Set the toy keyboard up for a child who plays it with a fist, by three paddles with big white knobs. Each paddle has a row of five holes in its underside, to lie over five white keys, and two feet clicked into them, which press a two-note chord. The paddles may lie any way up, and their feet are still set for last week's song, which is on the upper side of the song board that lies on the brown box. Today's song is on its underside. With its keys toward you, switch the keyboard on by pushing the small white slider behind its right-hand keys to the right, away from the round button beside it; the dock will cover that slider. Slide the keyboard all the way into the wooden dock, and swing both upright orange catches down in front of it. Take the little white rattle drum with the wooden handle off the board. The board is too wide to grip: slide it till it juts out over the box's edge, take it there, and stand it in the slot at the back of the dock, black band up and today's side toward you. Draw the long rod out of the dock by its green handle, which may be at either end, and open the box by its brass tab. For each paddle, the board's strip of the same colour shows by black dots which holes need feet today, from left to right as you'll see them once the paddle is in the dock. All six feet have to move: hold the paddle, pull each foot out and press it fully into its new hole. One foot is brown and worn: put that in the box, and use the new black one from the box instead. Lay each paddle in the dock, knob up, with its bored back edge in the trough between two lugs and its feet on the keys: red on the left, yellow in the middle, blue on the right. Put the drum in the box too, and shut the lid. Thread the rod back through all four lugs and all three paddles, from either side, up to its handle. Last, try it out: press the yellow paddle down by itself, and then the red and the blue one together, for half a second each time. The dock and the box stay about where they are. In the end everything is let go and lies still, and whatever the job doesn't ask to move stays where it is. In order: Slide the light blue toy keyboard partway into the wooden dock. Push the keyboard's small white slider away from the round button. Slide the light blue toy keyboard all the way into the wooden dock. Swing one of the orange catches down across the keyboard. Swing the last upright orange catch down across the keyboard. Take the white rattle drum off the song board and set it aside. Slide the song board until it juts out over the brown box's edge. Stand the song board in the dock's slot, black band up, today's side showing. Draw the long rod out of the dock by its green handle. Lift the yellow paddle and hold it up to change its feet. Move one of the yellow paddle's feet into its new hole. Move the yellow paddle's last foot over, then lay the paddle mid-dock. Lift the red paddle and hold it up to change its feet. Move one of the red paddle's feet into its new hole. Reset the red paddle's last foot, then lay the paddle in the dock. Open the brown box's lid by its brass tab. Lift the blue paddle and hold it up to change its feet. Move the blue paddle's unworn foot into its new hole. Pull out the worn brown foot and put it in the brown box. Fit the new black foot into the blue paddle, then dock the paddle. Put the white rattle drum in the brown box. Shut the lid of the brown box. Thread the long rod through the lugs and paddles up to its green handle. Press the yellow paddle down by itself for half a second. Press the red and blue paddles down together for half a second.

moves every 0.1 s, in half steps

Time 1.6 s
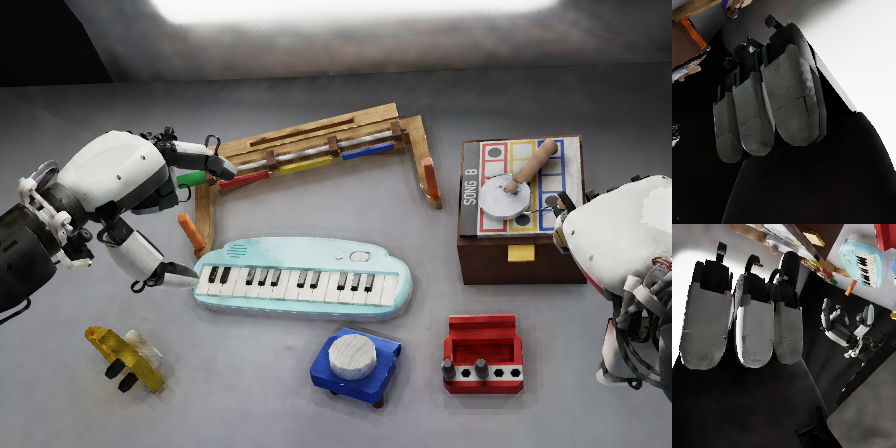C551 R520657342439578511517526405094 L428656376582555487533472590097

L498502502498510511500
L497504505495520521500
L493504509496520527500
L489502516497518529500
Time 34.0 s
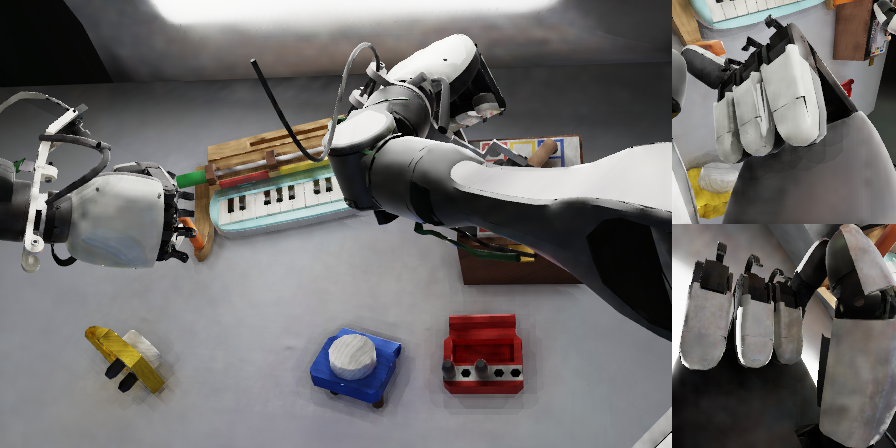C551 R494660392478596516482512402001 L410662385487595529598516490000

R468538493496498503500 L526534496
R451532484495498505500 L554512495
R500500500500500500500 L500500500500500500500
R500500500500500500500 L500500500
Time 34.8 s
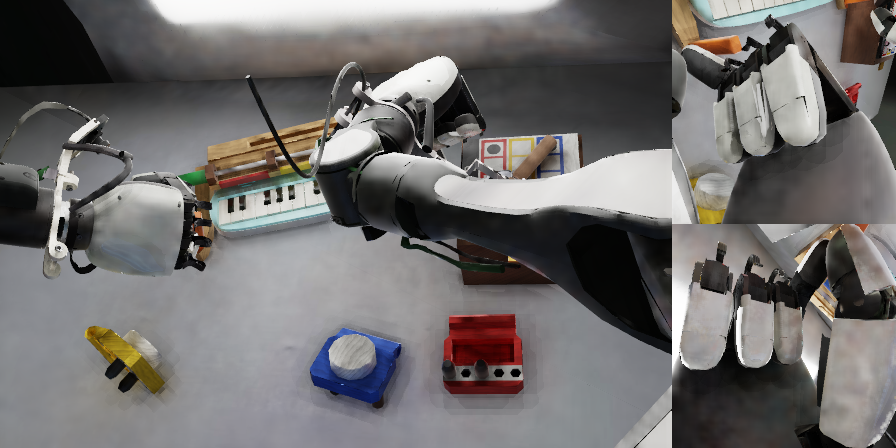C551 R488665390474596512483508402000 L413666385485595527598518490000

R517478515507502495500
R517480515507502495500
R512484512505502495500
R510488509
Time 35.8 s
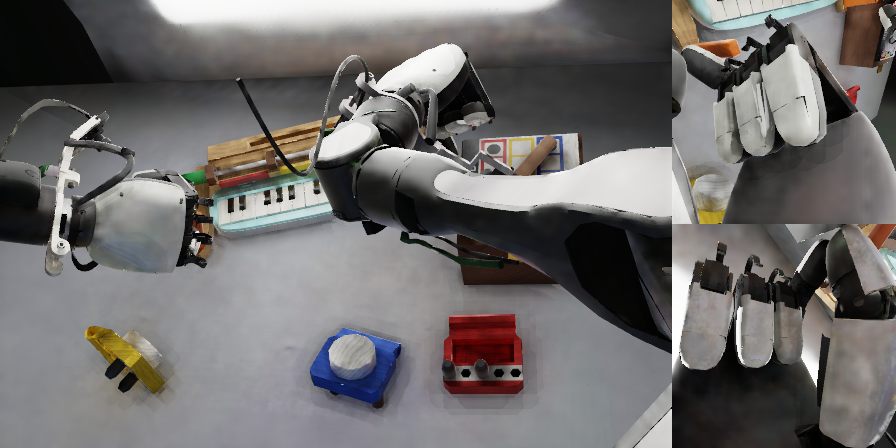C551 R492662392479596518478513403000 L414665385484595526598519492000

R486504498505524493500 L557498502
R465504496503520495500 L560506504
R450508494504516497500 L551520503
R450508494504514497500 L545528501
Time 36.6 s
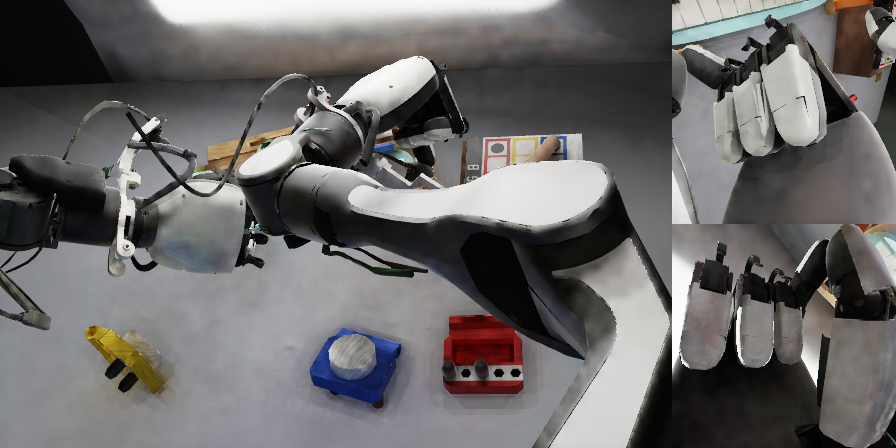C551 R485663391488596525462519409000 L427670386486595527598518490000

R496502499 L512520498
R496502499 L510514498
R496502499 L508514497
L506518497
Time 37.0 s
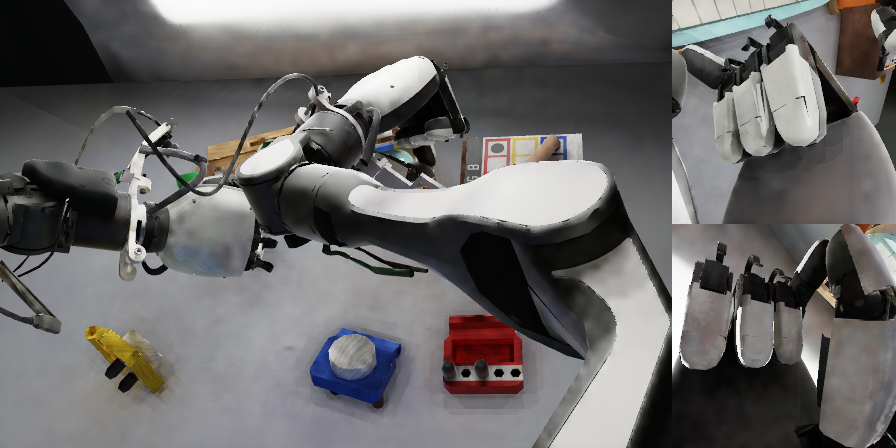C551 R485663391488596525462518409000 L429673387486595528598518490000

L506520497
L504516497
L504508497
L501504496
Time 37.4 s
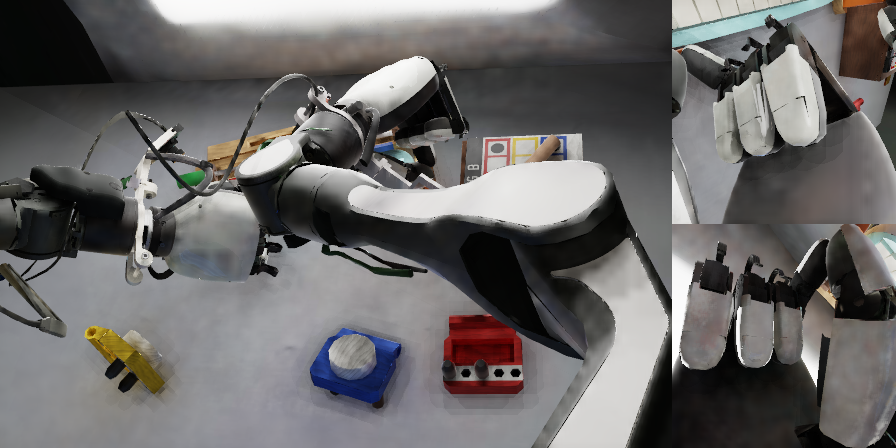C551 R485663391488596525462518410000 L429675387485595527598518490000

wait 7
R509486503 L498478500
R519470507 L496458501
R526464508498494500500 L486448500
R532468509498492502500 L474452504
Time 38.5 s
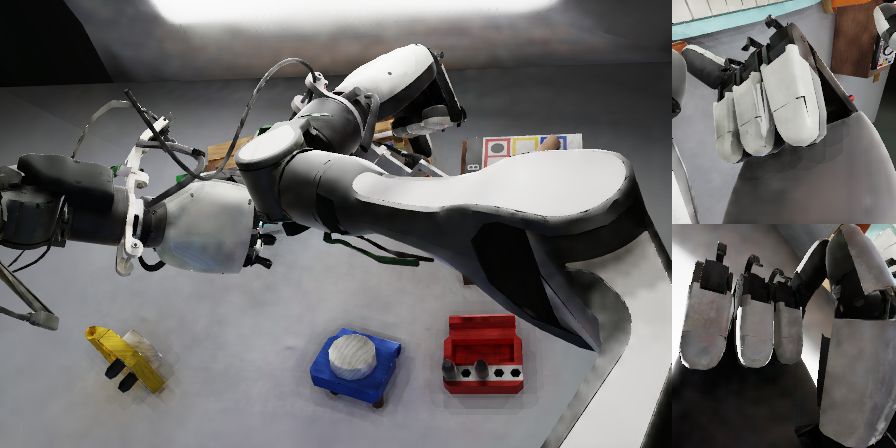C551 R484660392486596523464517408000 L429670386486595526598517490000

R529480505 L474470502
R525492502496492501500 L476478502
R518496501494488503500 L478482500
R516496501495488505500 L481484497
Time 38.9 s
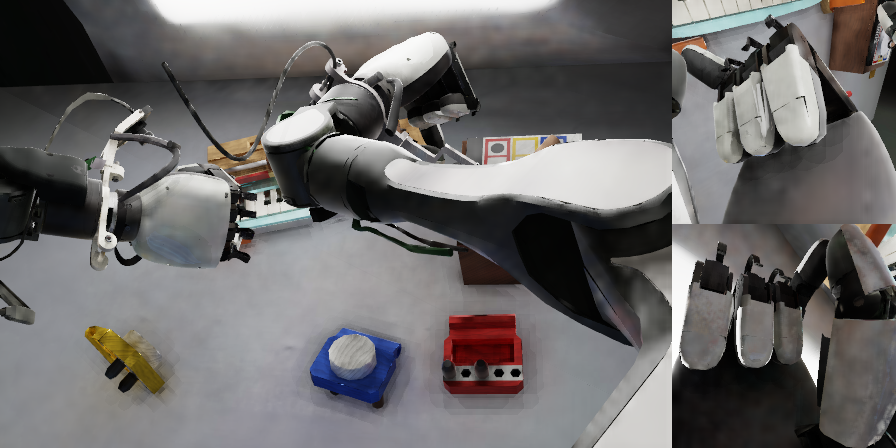C551 R488658392482596519470513406000 L424666385485595526598518491000

R521494503496492503500 L480486499
R519494503496494501500 L484490499
R518496501496490501500 L492494499
R518496501494486503500 L496496499
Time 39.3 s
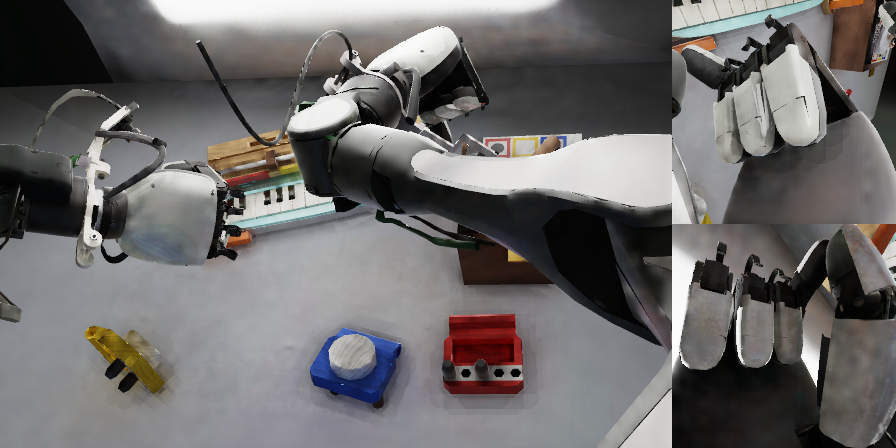C551 R490658392479597515476510403000 L422664386485595527598518491000

R522496500493484505500
R523494502496490503500
R518494501
R510496500
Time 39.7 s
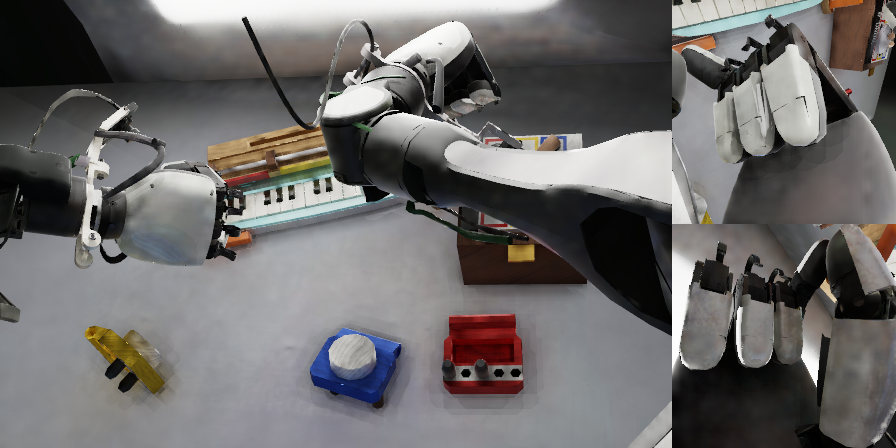C551 R493658392477597511482507402000 L421664385485595527598518491000

R504498501
hold
hold
hold
R495512495
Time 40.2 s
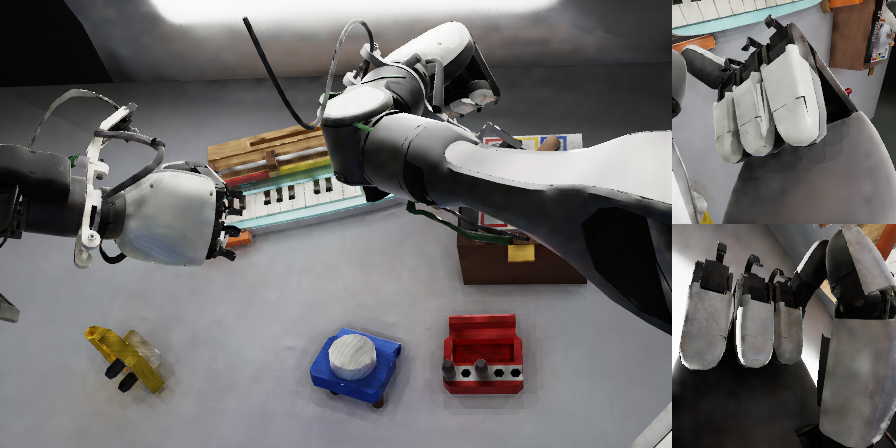C551 R493658392477597511482507402000 L421664385485595527598518491000

R490522490
R490522488
R496524490
R495522497
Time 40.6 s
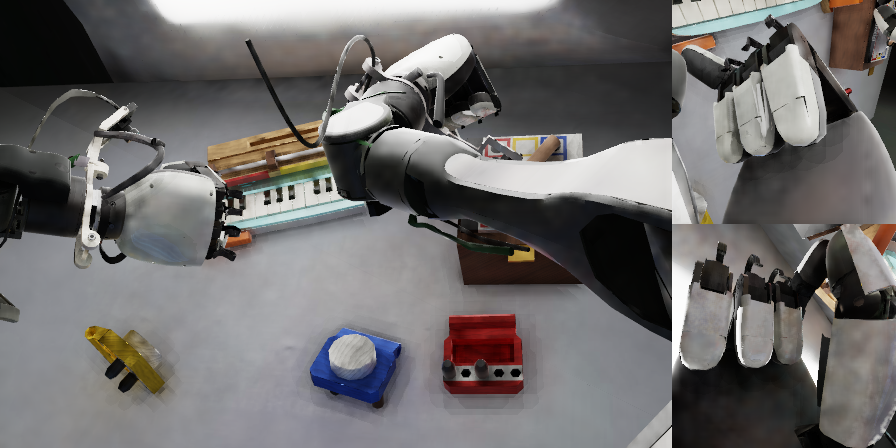C551 R493661391477597511482507402000 L421664385485595527598518491000

R498516498
R498516498
R500518498
R500518498
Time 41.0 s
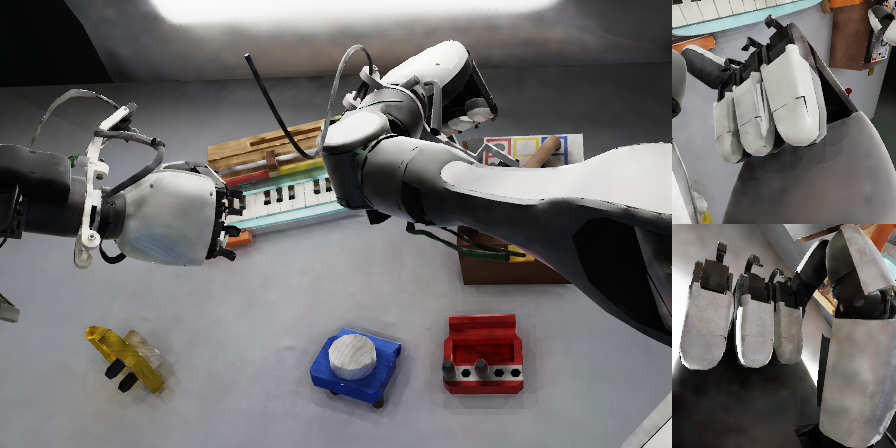C551 R492662391477597512482508402000 L421664385485595527598518491000

R502522498
R503526495
R505526493
R507524491
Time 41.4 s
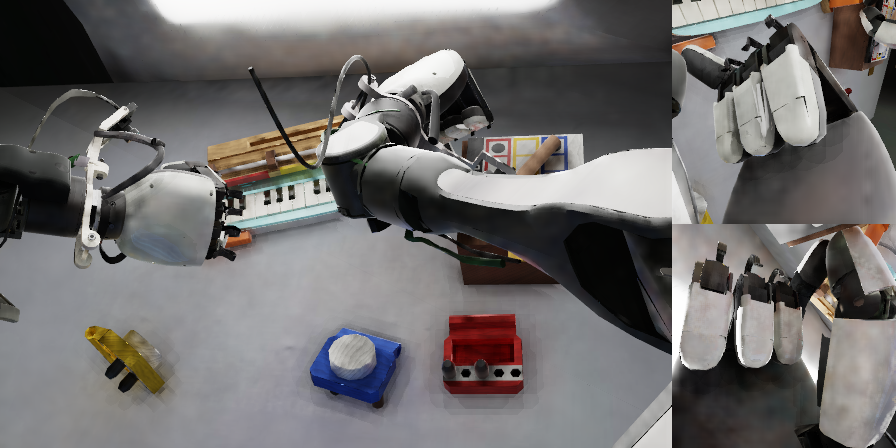C551 R491666391476596511483507402000 L421664385485595527598518491000

R505512495
R504504499
R506502501
R508502501
R506502501
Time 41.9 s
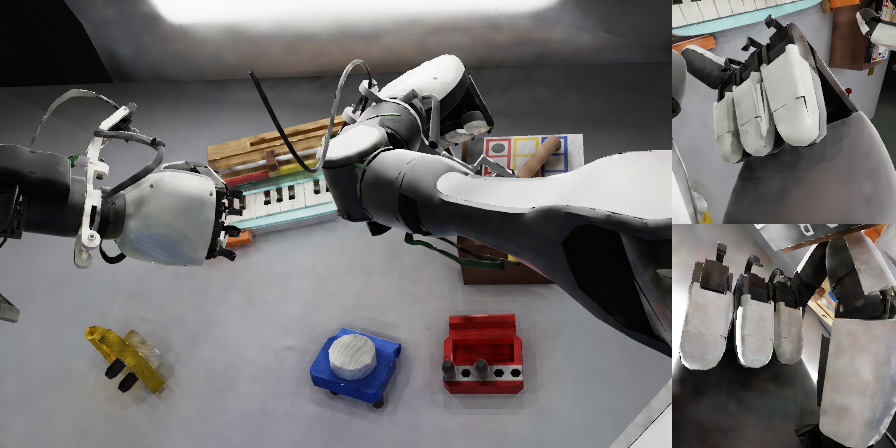C551 R491666391476597511483507402000 L421664385485595527598518491000

R502502500
R489496498500506498500
R477492498502512498500
R465492496505520495500
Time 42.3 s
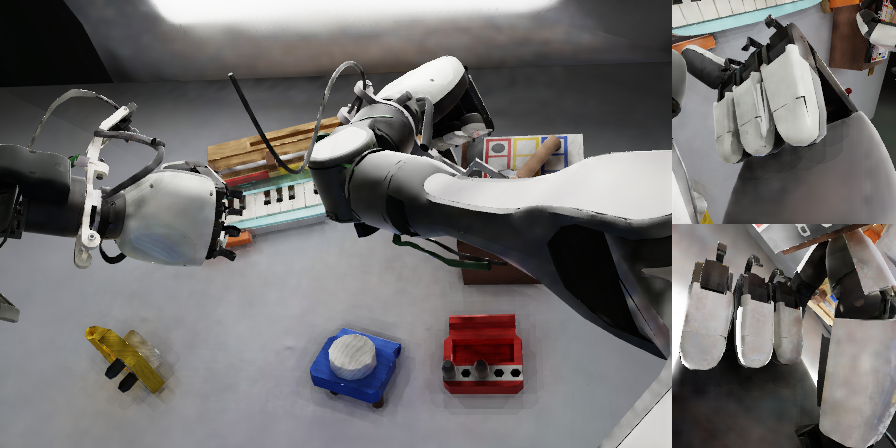C551 R491666390480597513476508403000 L421664385485595527598518491000

R453496496507524493500
R438510494507524493500
R434518493507524493500
R438526492503516495500
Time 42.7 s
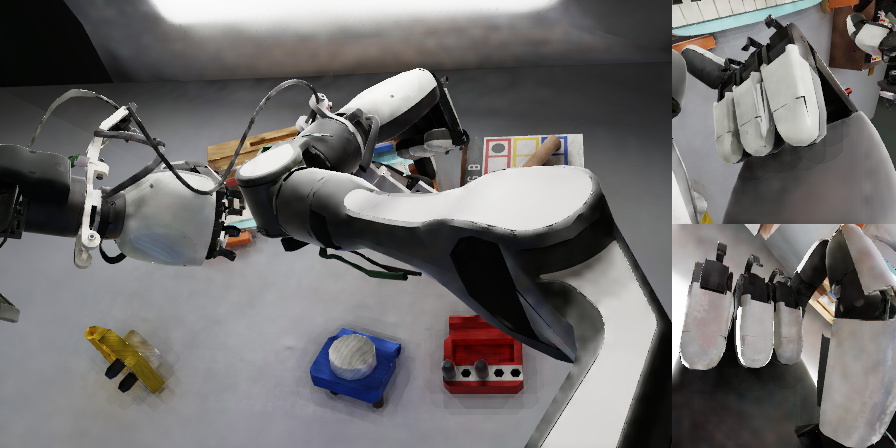C551 R485667390488597520461514409000 L421664385485595527598518491000

R446528493502508500500
R462522494
R473520496
R477518498
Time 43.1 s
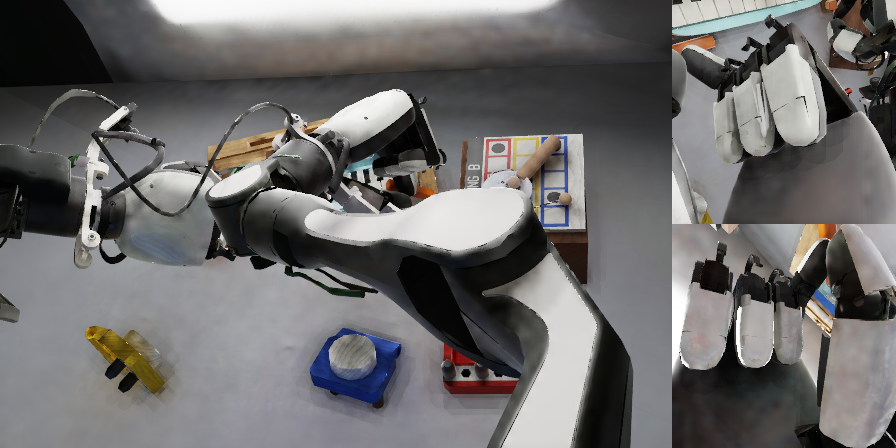C551 R478671389490597522457515411000 L421664385485595527598518491000

R479518497
R479518497
R482514499
R484514501
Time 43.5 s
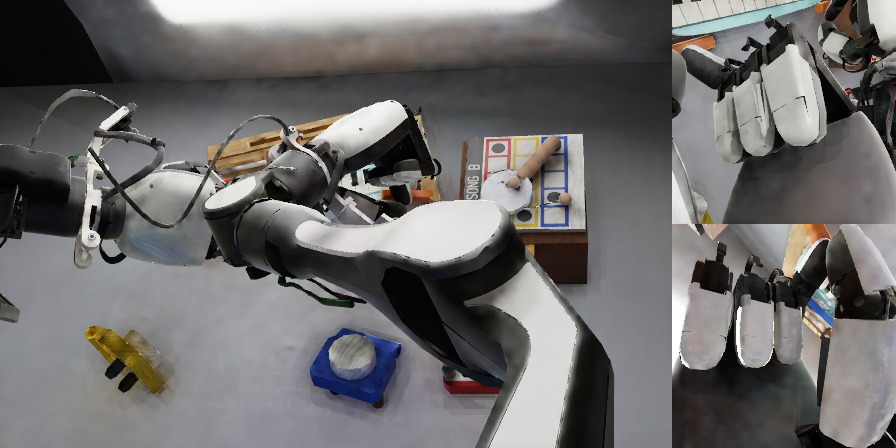C551 R476674388490597522456515411000 L421664385485595527598518491000

R486514500
R486516500
R488510500
R490504500
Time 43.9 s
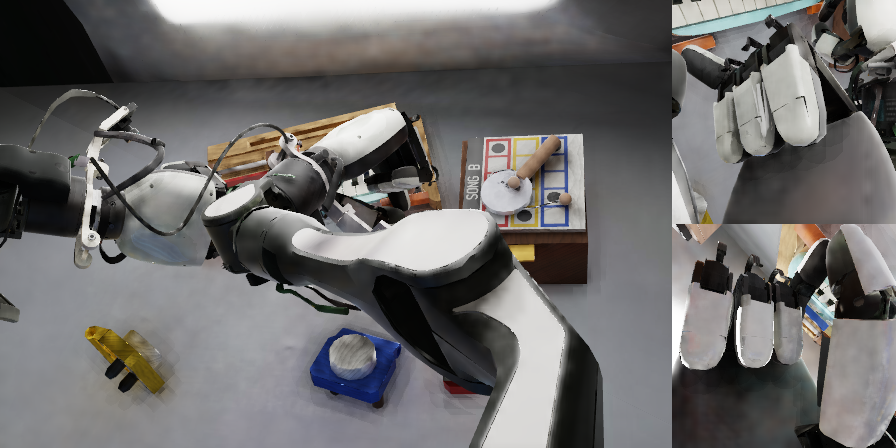C551 R476676388490597521457515411000 L421664385485595527598518491000

R492500501
R492500501
R492500501
R492500501
R492500501
R494500501
R494500501
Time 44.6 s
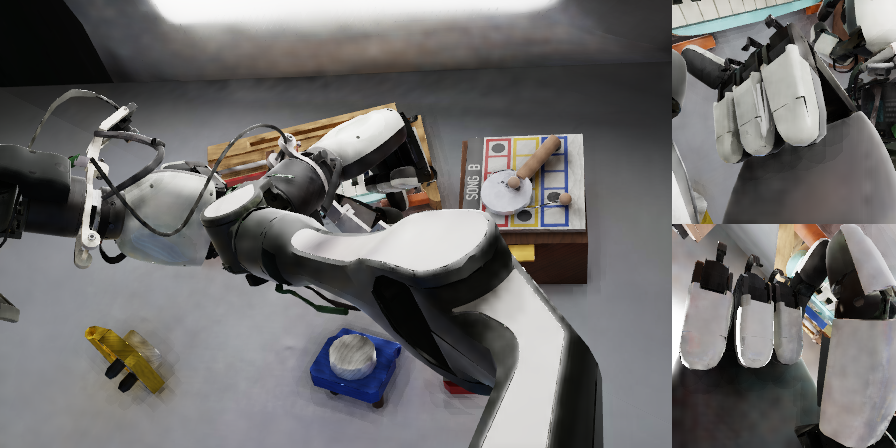C551 R475676388490597522457515411000 L421664385485595527598518491000

hold
hold
hold
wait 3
R505464503
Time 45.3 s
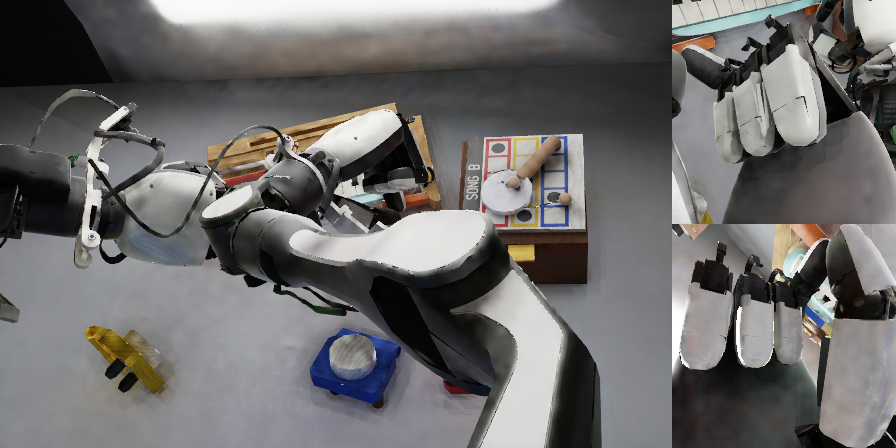C551 R474676388489597521458515411000 L421664385485595527598518491000

R507430505
R507432507501486506500
R520452509501472508500
R535472500497466509500
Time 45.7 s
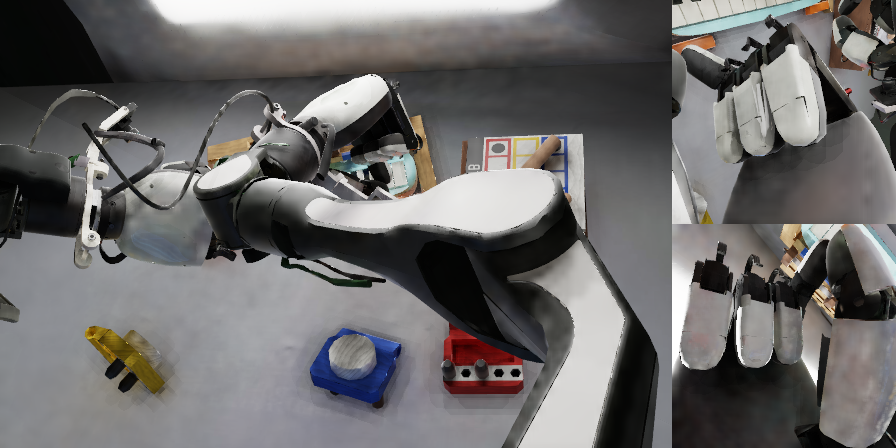C551 R473666389482596519470513406000 L421664385485595527598518491000

R537476494497466509500
R540470495499464506539
R542466497501464506539
R544462497503464506530
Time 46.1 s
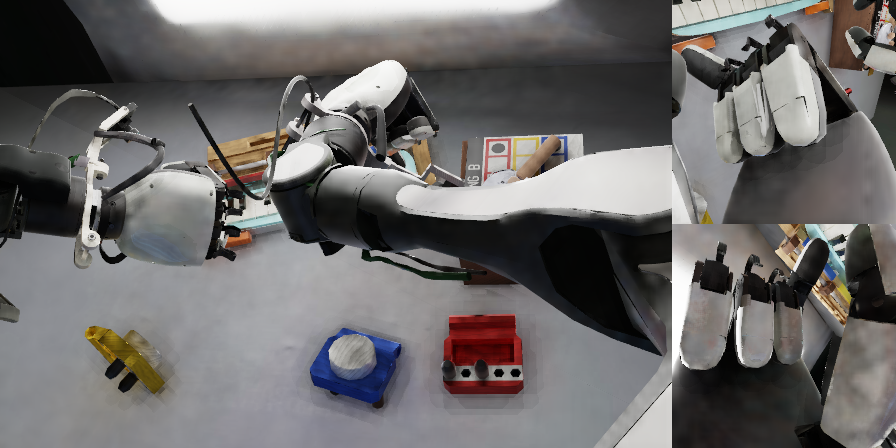C551 R477662388474596513491511401018 L421664385485595527598518491000

R546456496503464506519
R550454496505464503512
R552454495505464503508
R557456499504466501506
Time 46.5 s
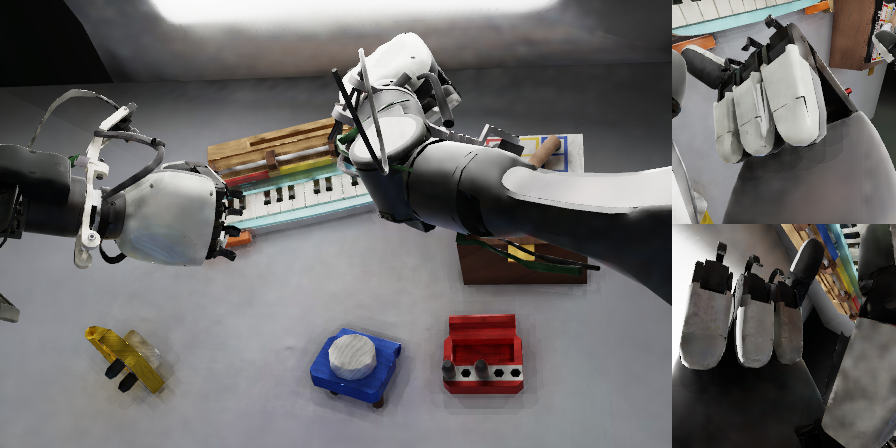C551 R485654387468594507520514403031 L421664385485595527598518491000

R557458500504466499505
R563464501502466498505
R569468500497466496505
R579478499495464495505
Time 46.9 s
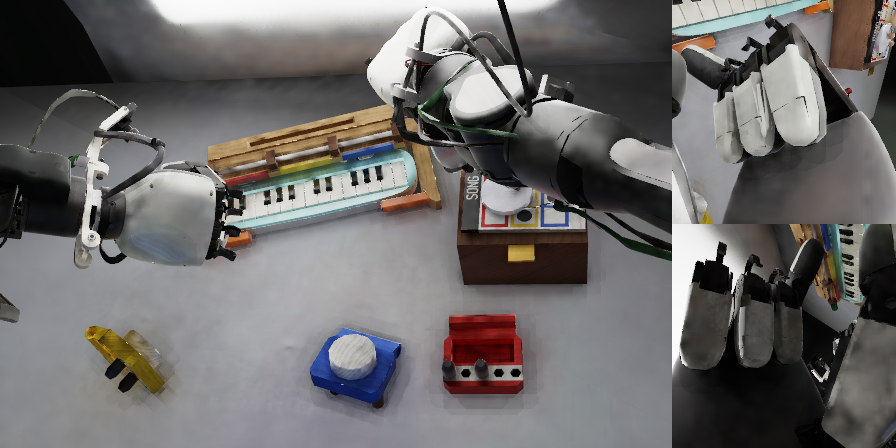C551 R494648387469595497546512412032 L421664385485595527598518491000

R581486498493468497505
R567492499495480497500
R554498497497484494500
R541502493497486494500
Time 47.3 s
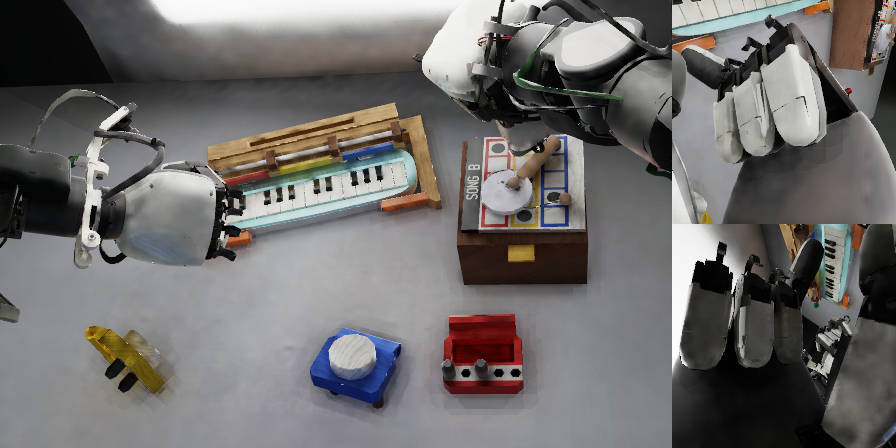C551 R506646386473596490558508419032 L421664385485595527598518491000

R535506492495486497500
R529506493497488496500
R524506496497494496500
R518504497497494496500
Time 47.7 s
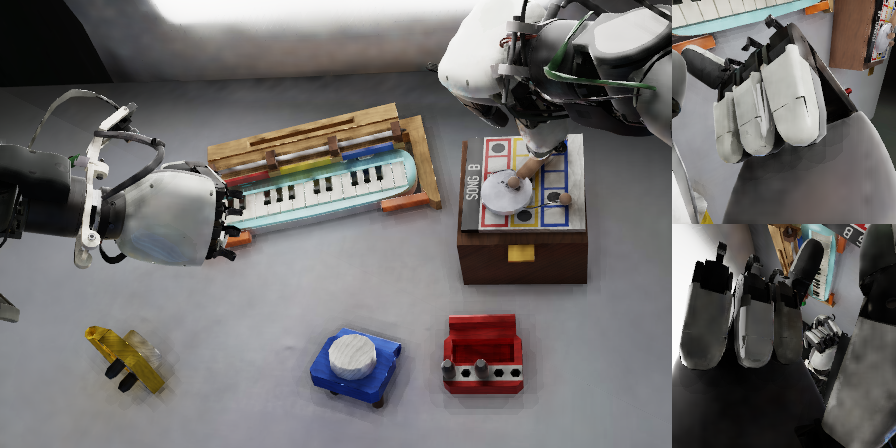C551 R509648385475596486565505424032 L421664385485595527598518491000

R518504497499492494500
R518504497499490494500
R517504495497490494500
R520506497497490492500
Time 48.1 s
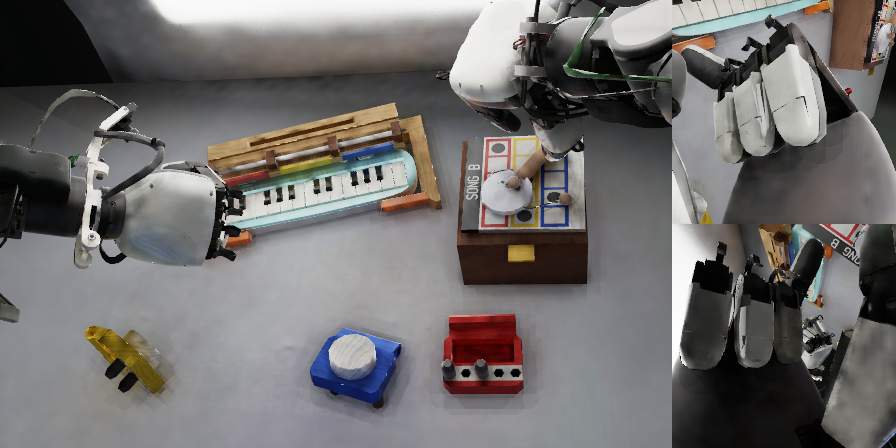C551 R513648384480596483570501429032 L421664385485595527598518491000

R516504497499494494500
R508502501
R502500500
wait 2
R497518496
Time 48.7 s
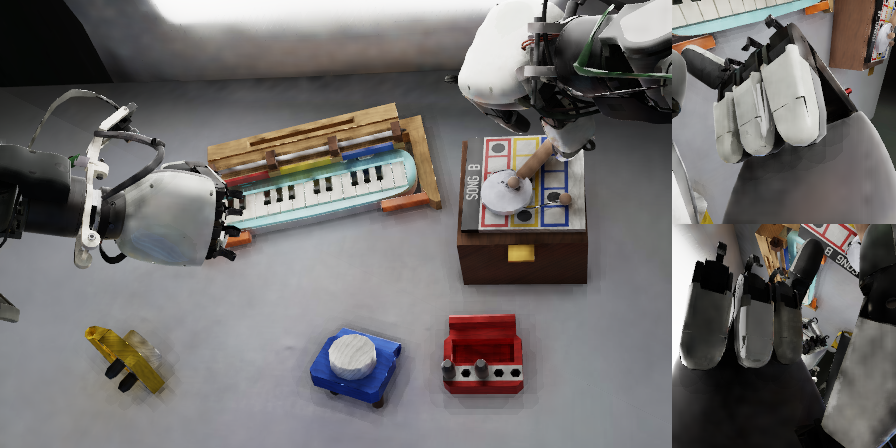C551 R514649384482597482571500430032 L421664385485595527598518491000

R493534495500498500500
R492538491
R489532494
R489526496
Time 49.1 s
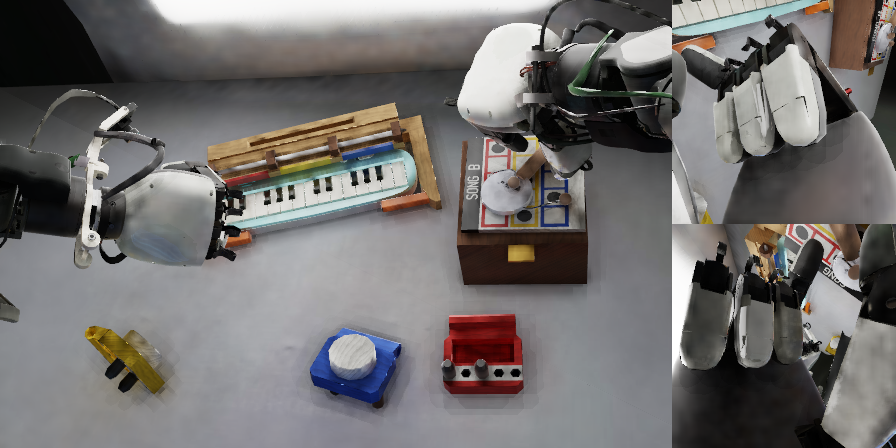C551 R513654383483597482572500431032 L421664385485595527598518491000

R491522497
R493520497
R493518497498500500500
R495518497
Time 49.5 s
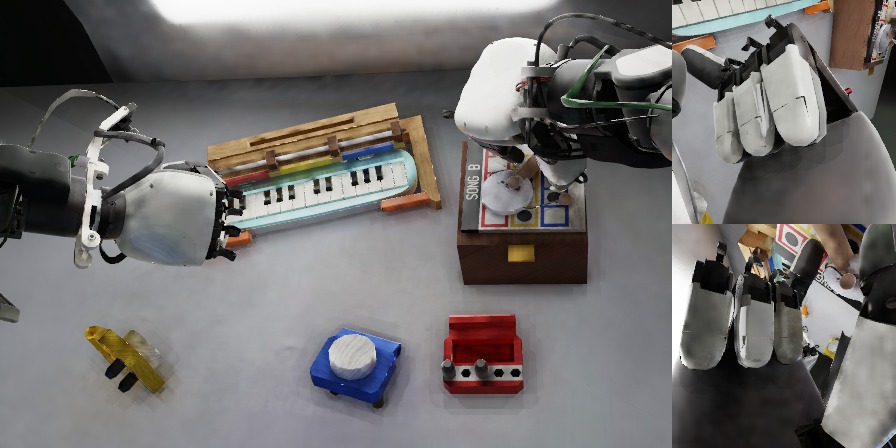C551 R512658383483597482572500431032 L421664385485595527598518491000

R496512499
R496510499
R496512499
R496512499498500498465
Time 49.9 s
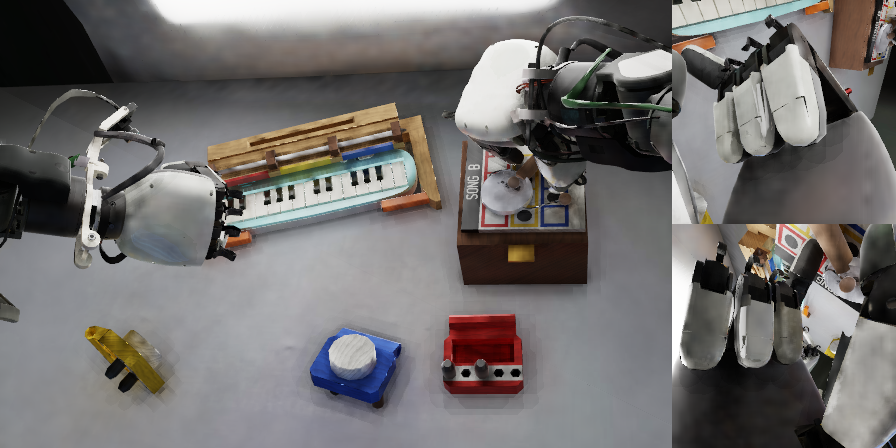C551 R512659383482597482571500430028 L421664385485595527598518491000

R495510497498498498465
R493508497498498498480
R495506497500498500492
R495506497500498500492
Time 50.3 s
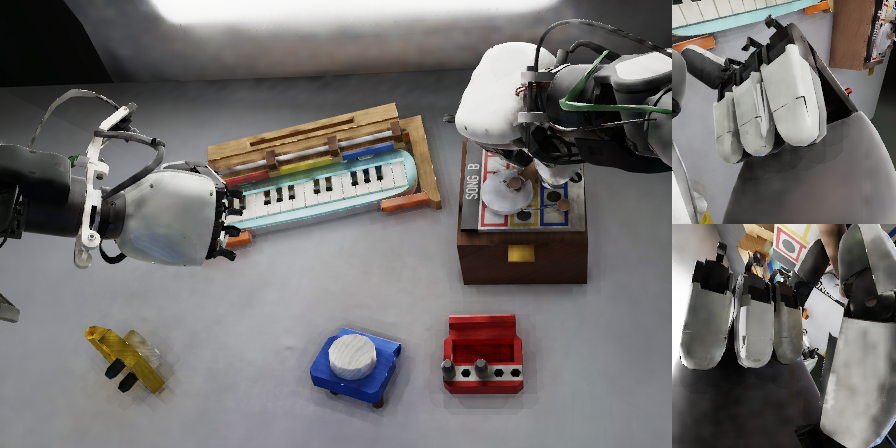C551 R512659383483597482572500430012 L421664385485595527598518491000

R495506497498500500492
R498504498
R498504498
R498504498
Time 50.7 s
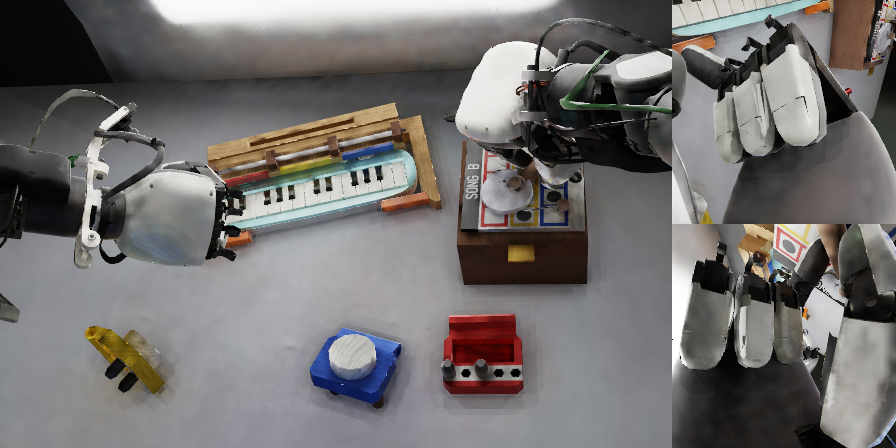C551 R512660383482597482571500430012 L421664385485595527598518491000

R498504498
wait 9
R498478498 L476490512497488496500
R496454499 L449480525495474495500
R500446502 L442478528495474495500
R478452504508490501492 L440476528497474496500
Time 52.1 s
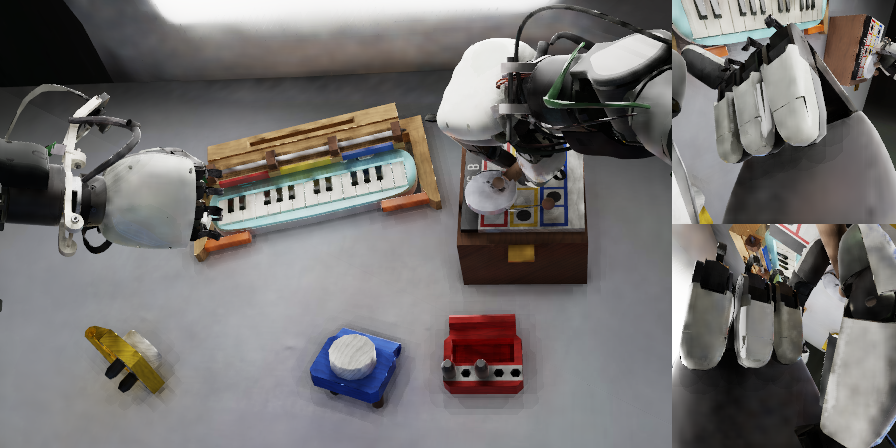C551 R508656382483596478574498433012 L415661388486597521599513503000

R459462497506482501492 L440476526497474494500
R440468492503478504492 L442474526497474494500
R432470491503474504492 L438474529497472494500
R427474490505474503492 L438472531497472494500
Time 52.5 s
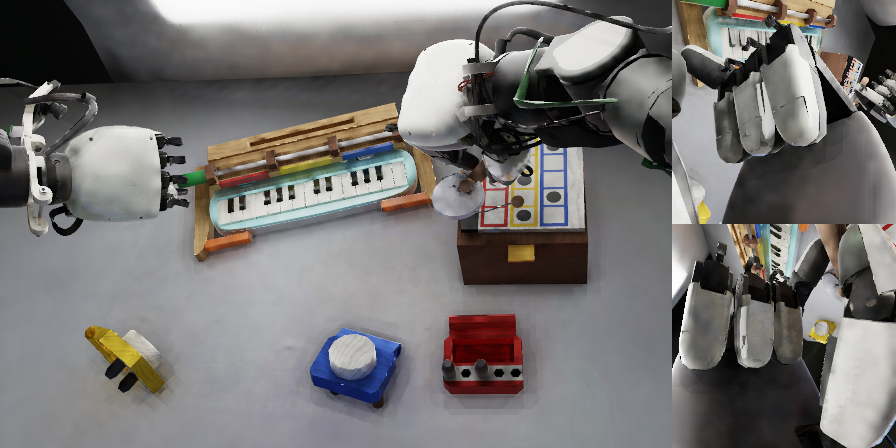C551 R498653379487597477583498445012 L406657392488598515598509519000

R429474490503476504492 L440472528497474494500
R431476489503476504492 L442470528499474494500
R430476492505476503492 L440472528497472492500
R434478491503478504492 L442474526497474492500
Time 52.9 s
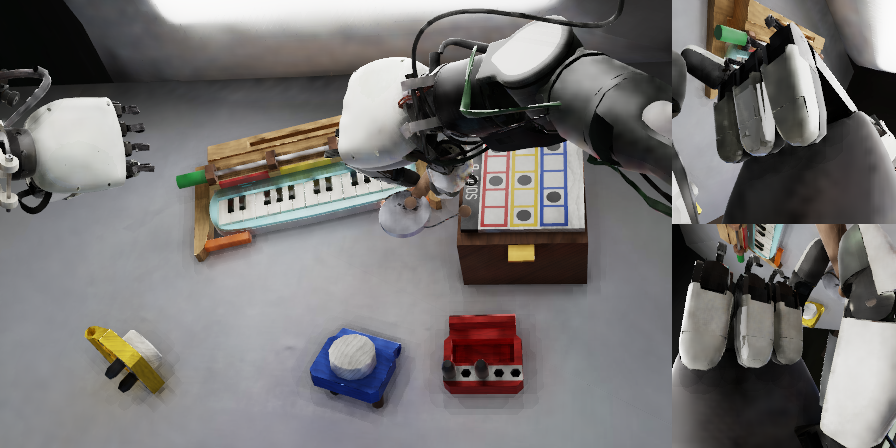C551 R486651376491596475591498458012 L397653396491599510594506534000

R432484491502476502492 L438472529499474494500
R430490494502474502492 L434470529497470494500
R439492496503476504492 L444474526497474494500
R443500498503478504492 L465482520502488500500
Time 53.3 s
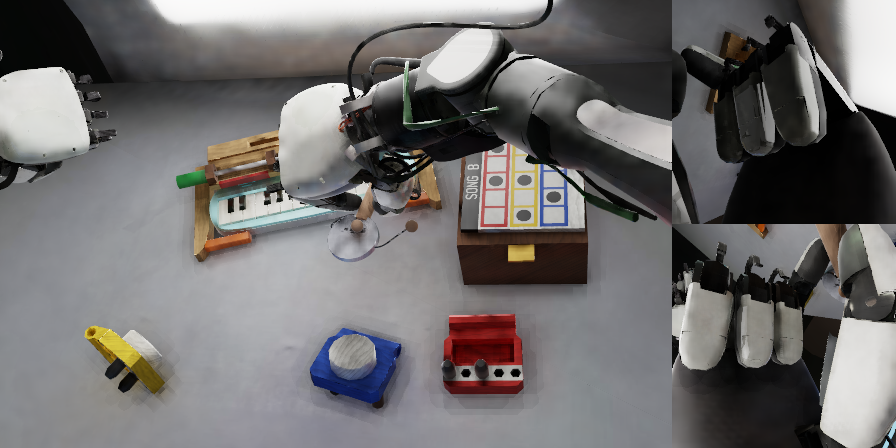C551 R470652373496596474598498478012 L385648401494600505586502551000

R442510496502478502492 L485492509
R444512493500480502492 L496498503
R439518490499478504492
R438522492501476504492
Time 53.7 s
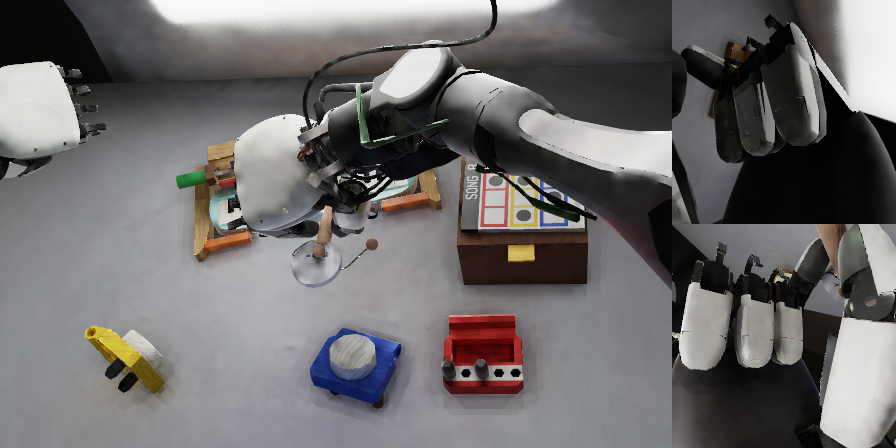C551 R459657370500597474600498495012 L383647402493600506585503553000

R442522494500478502492
R440522494500478502492
R440522496500478502492
R445520497500480502492
